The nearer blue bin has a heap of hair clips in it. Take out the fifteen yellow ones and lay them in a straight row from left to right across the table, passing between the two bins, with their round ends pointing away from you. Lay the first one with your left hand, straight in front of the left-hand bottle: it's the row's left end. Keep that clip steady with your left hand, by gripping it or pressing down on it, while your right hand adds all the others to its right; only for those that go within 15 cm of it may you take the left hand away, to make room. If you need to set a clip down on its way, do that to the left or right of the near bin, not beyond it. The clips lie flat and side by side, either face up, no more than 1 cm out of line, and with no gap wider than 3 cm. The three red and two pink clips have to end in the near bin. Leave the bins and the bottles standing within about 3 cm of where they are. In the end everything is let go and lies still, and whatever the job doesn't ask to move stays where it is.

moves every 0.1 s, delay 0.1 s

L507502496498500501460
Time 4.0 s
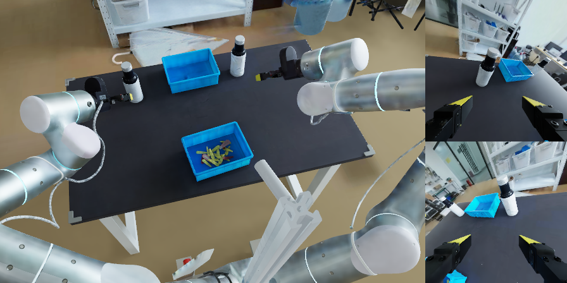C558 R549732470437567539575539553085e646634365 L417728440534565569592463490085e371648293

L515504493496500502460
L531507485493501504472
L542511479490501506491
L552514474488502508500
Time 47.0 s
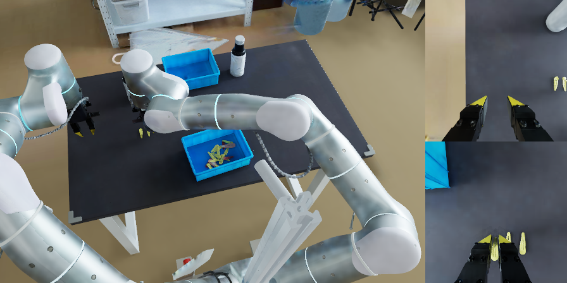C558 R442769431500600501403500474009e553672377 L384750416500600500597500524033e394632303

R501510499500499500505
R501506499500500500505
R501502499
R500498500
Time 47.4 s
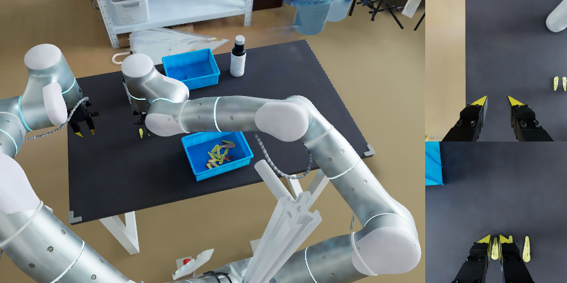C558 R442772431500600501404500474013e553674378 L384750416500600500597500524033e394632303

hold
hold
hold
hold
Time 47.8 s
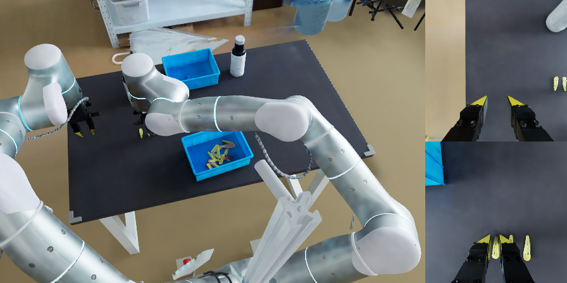C558 R442771431500600501404501474013e553673378 L384750416500600500597500524033e394632303

hold
R500492499
R500484499
R499466500500498501500
R498452500500497501500
R513450491500496502522
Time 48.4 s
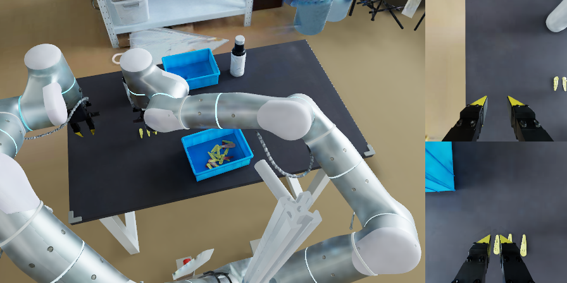C558 R443764430502600500404501472013e555669377 L384750416500600500597500524033e394632303

R528455480500494502522
R548476469500492500511
R556491463500491499500
R563502458499491498500
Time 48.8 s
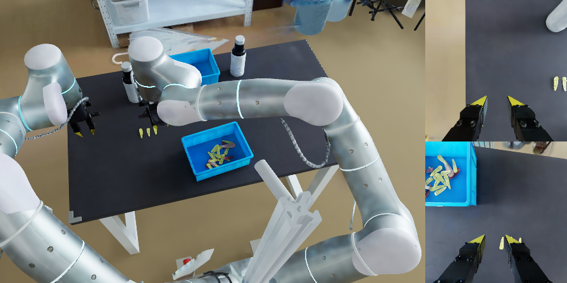C558 R454750422499600500407499464034e570654378 L384750416500600500597500524033e394632303

R563503460500492499500
R564502461500492499500
R563502460499492499500
R557502463499493499500
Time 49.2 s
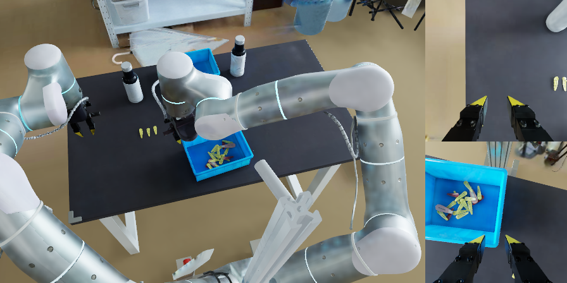C558 R476750407499600501412500453034e592642378 L384750416500600500597500524033e394632303

R552501467500494499500
R537501476500495500500
R526501484500496500500
R514502493
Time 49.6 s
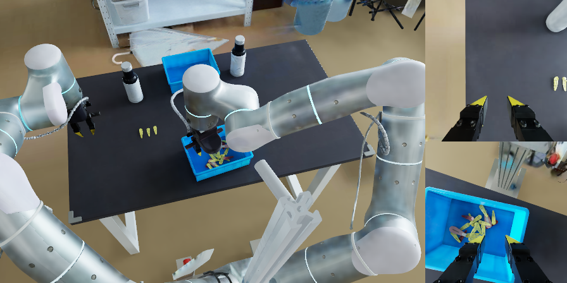C558 R493750396500600500416500446034e608636376 L384750416500600500597500524033e394632303

R506501497
R501501499
hold
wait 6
R503508496500502500482
